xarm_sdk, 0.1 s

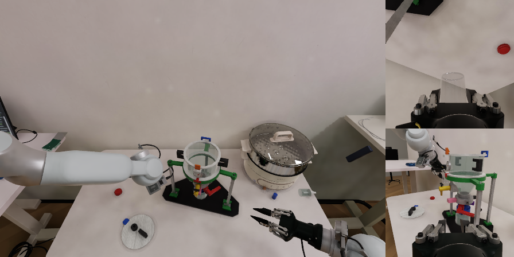R 394 -214 200, 48 84 -26, 87 -50 0, 28. L 625 236 180, 65 33 -68, -53 84 -10, 49. Camera 100 -9 833, 76 2 -65, 2 -100 -1
right.set_servo_cartesian([393.7, -214.0, 200.2, -179.4, -74.8, 59.6])
right.set_gripper_position(267)
left.set_servo_cartesian([624.9, 235.8, 180.4, -172.0, 46.3, -142.0])
left.set_gripper_position(463)

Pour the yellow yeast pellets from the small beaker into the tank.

right.set_servo_cartesian([393.5, -214.0, 200.3, -179.7, -74.7, 59.9])
right.set_gripper_position(278)
left.set_servo_cartesian([631.8, 246.1, 143.6, -173.7, 49.7, -141.8])
left.set_gripper_position(64)
